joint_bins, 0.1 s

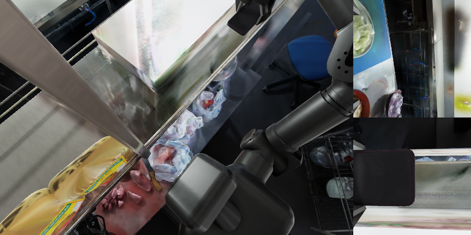R joints 171 -35 -154 -75 -58 -29 92, 309 -552 615, 5 0 -100, 100 -1 5, 75. L joints 18 14 21 -126 11 35 -28, 462 334 217, 93 -25 -28, -26 -97 -1, 107. Camera 149 18 1108, 21 -24 -95, -76 -65 0

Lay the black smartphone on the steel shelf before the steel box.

129 125 124 130 130 131 131 81 128 128 128 128 128 128 128 255
